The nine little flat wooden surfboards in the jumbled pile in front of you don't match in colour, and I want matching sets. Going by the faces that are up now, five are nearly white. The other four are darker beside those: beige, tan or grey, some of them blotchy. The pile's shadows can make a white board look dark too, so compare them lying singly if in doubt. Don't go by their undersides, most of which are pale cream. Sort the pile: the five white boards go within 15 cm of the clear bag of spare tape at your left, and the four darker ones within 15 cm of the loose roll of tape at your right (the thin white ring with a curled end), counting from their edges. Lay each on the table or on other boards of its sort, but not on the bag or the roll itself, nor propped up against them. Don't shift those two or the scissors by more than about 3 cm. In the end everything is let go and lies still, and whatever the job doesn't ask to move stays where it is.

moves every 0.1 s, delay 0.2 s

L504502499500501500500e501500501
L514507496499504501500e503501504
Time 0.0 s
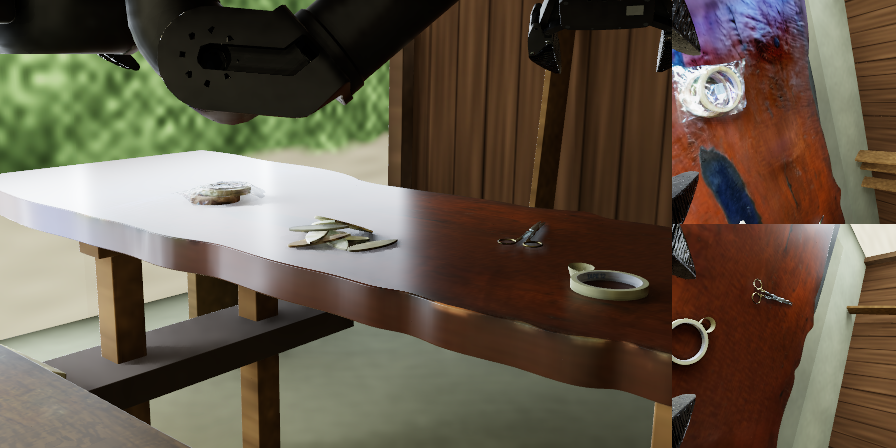C513 R571511467529557577594498466093e476508418 L414515619576558530536500407092e354505524

L529515490498508503500e506501507
L543521483498513505500e508502511
L552526476499517506500e510502513
L557530469499519508500e512502514
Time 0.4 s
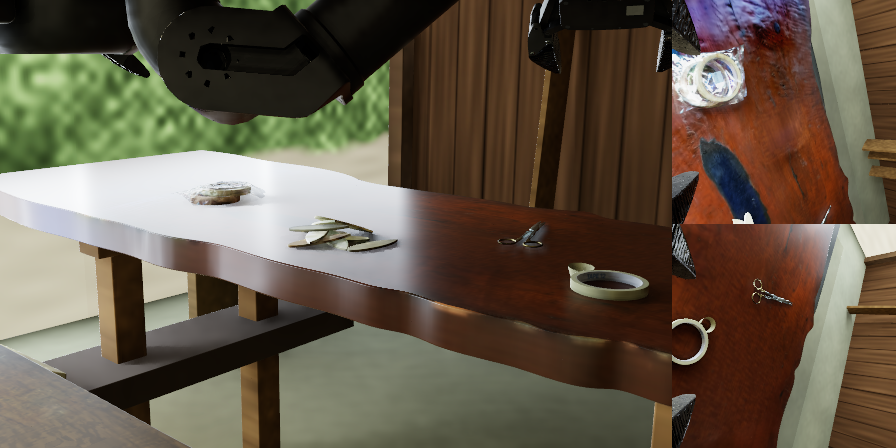C513 R571511467529557577594498466093e476508418 L421519616576561523529500404092e356505525

L558534462498521509500e513501515
L557535455499523510500e513501515
L550537452500523511500e513501514
L543536450501523511500e512500513
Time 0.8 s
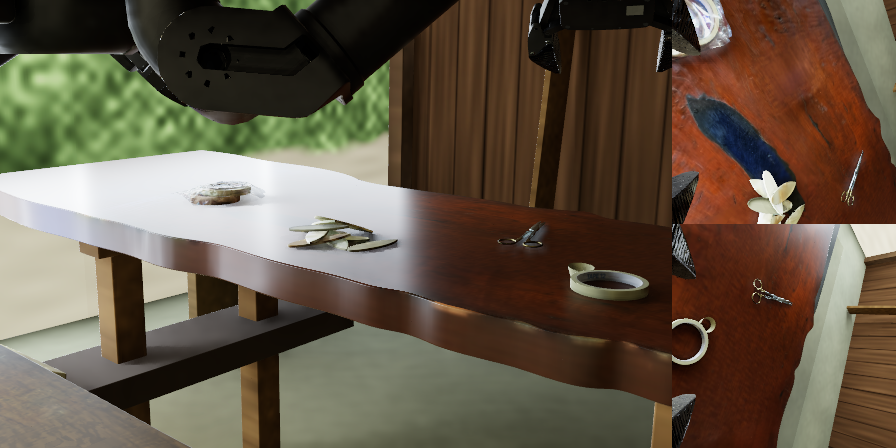C513 R571511467529557577594498466093e476508418 L446534601570572500499501400092e361506531

L534535452502521511500e511500512
L525531455503519511500e509499510
L517527461502517509500e508499508
L511520471502513507500e506499507
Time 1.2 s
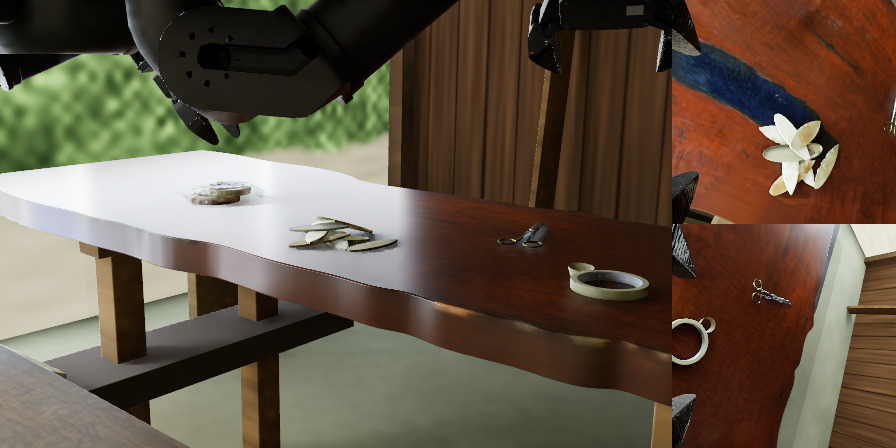C513 R571511467529557577594498466093e476508418 L460548582555582484470501405092e365506535

L505512484501507505500e504499505
L503504493500503502500e502500502
hold
hold
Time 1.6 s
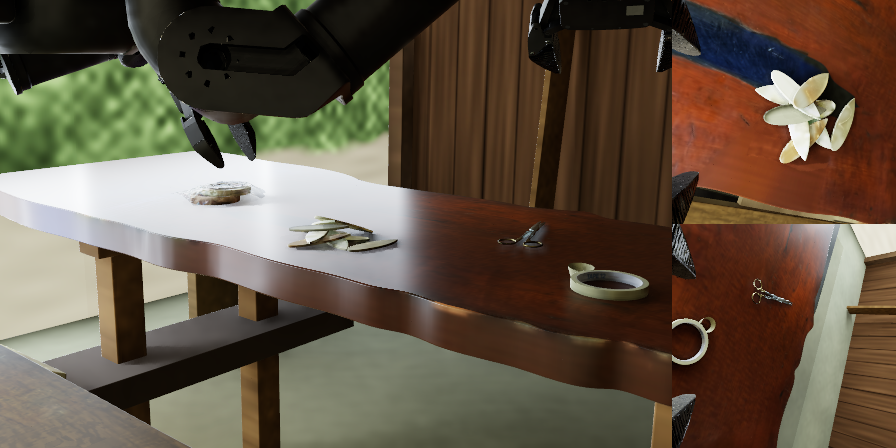C513 R571511467529557577594498466093e476508418 L463553574547586479459500409092e367506537

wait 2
R499502504500499500500e501500500
R496506514498496500500e502500501
R490513529496491501500e505499501
R485519542494487501500e508499501
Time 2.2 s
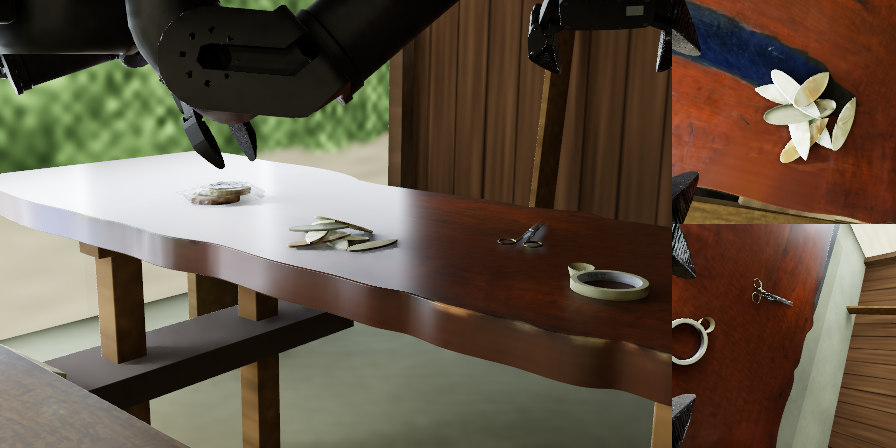C513 R571512469528558577595497467093e477508418 L463553574547586479459500409092e367506537

R478525550492484501500e509499502
R470531555491481501500e510499503
R462535557490479501500e510499503
R455539553488478501500e510498503
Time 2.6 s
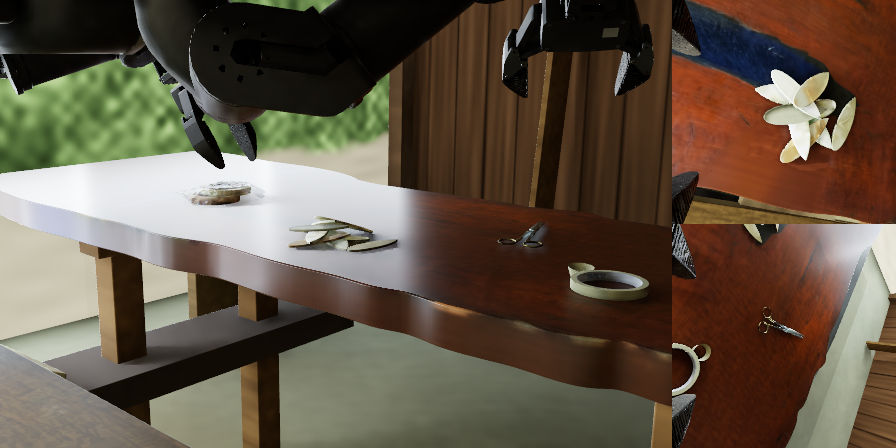C513 R563522488511566574599496488093e480508419 L463553574547586479459500409092e367506537

R450541548487477500500e509498502
R447542540488478500500e508498502
R447541531489480499500e506499501
R451539521489482499500e505499500
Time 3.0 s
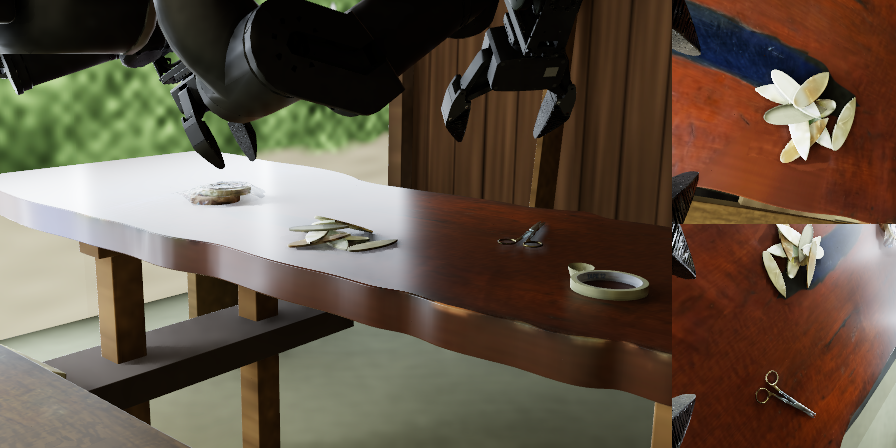C513 R546536505492577564599497516093e483507420 L463553574547586479459500409092e367506537

R457533514491484499500e505499501
R468524508493488499500e504499501
R480515504496493500500e503499501
R492506502498497500500e502500501
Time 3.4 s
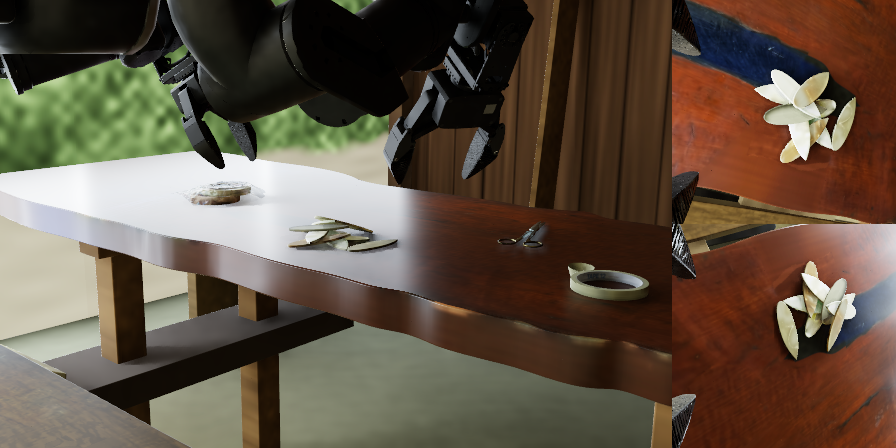C513 R528551513480585549592500539093e484507420 L463553574547586479459500409092e367506537

R499502500
hold
hold
hold
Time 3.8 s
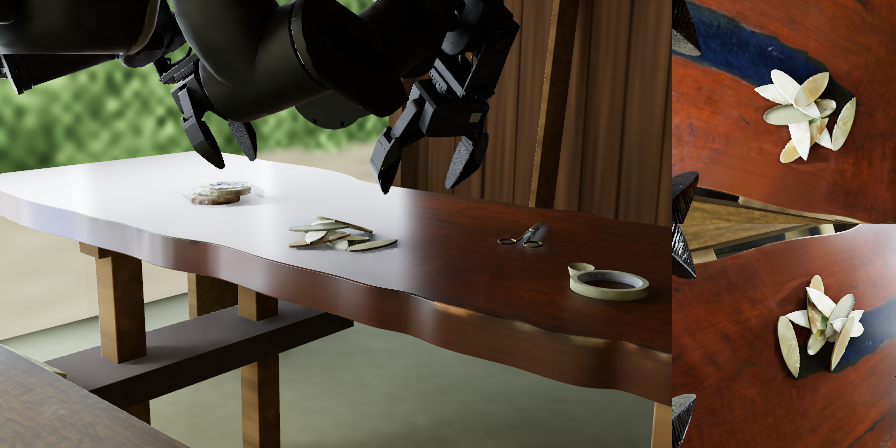C513 R525553514478586546590501543093e485507420 L463553574547586479459500409092e367506537

R500500501e501500500
R498499506502499500500e501500501
R497498514504499500500e501500503
R495498520505499500500e502500505
R492496527507499501500e503500507
R489495533508499501500e503500509
R487493538509499501500e504500511
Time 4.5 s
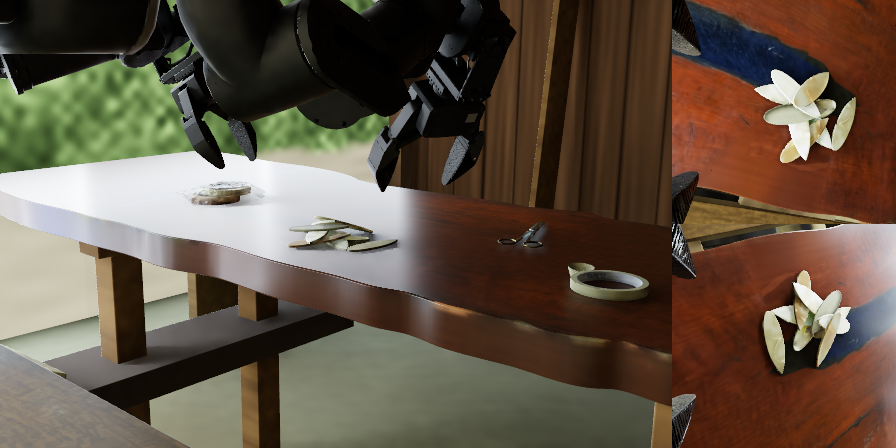C513 R523552521477582552590498543093e486507422 L463553574547586479459500409092e367506537

R484490543511499502500e504500512
R483488546512499503500e505500513
R482486548512500504500e506500514
R480484550513501504500e506499515
